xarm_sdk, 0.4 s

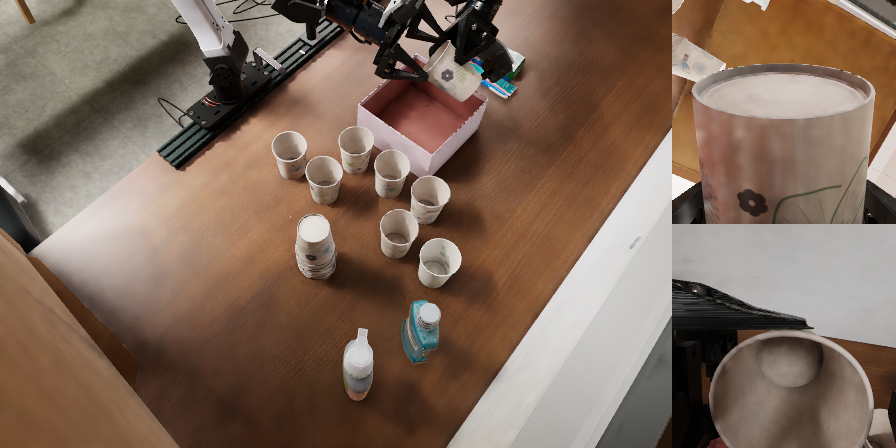R 375 -80 262, 94 24 -25, 25 -97 2, 92. L 405 -71 250, 23 -97 -2, 45 9 89, 66. Camera 665 -661 871, -30 35 -89, 76 65 0
right.set_servo_cartesian([375.5, -79.9, 262.0, 175.8, -75.5, 18.6])
right.set_gripper_position(820)
left.set_servo_cartesian([404.7, -70.8, 249.5, 91.1, 27.5, 14.0])
left.set_gripper_position(587)

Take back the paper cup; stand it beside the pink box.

right.set_servo_cartesian([379.2, -81.1, 264.6, 175.6, -75.8, 18.1])
right.set_gripper_position(819)
left.set_gripper_position(537)
